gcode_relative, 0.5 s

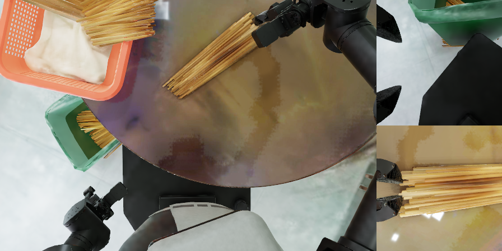R 543 -214 19, 5 24 -97, 83 53 17, 19. L -35 335 -249, -3 10 -99, -78 -62 -4, 76. Camera 295 34 1040, -4 -3 -100, -1 -100 3

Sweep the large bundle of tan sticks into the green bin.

T1 G91 G1 X-46.0 Y50.2 Z-0.3 A1.0 B3.2 C-2.2 S20.1
T2 G91 G1 X0.0 Y0.0 Z0.0 A0.0 B0.0 C0.0 S77.1
